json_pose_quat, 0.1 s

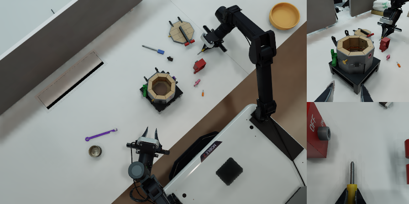R 430 -350 28, 9 68 -73, 99 -13 0, 11. L 291 154 223, 58 -79 -20, -81 -59 -2, 33. Camera 204 200 1200, 17 -13 -98, -69 -73 -2
{"right": {"position": [0.430, -0.350, 0.028], "rotation": [0.243, -0.701, -0.611, -0.277], "gripper": 0.011}, "left": {"position": [0.291, 0.154, 0.223], "rotation": [0.281, 0.689, -0.356, 0.565], "gripper": 0.033}}

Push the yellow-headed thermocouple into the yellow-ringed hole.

{"right": {"position": [0.434, -0.317, 0.071], "rotation": [0.244, -0.694, -0.615, -0.284], "gripper": 0.000}, "left": {"position": [0.292, 0.154, 0.223], "rotation": [0.280, 0.689, -0.356, 0.565]}}
